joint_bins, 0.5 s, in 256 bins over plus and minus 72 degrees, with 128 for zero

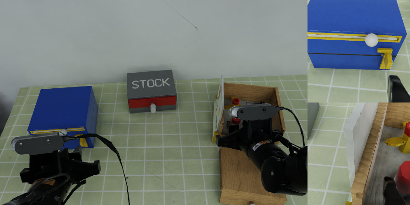R joints 32 111 -39 35 -41 -14, 411 -152 58, 86 7 -51, 8 -100 0, 32. L joints -30 82 -17 -49 -37 22, 315 231 106, 85 3 -53, 6 -100 4, 21. Camera 24 42 581, 67 2 -74, -1 -100 -4

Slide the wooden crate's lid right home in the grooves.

144 117 148 174 106 130 81 128 128 128 128 128 128 56
